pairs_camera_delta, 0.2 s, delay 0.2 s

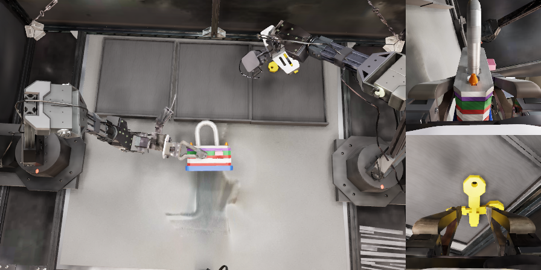R 245 -235 1102, 21 11 97, -49 -85 21, 34. L 0 54 980, 99 16 2, 2 -1 -100, 38. Camera 1061, 0 -23 -97

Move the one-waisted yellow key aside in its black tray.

R: position x=+0 y=-1 z=-3 rotation rx=+0.1 ry=-0.2 rz=+0.0 grip=+1 | L: position x=+5 y=-17 z=-5 rotation rx=-6.9 ry=+1.2 rz=+1.7 grip=-38
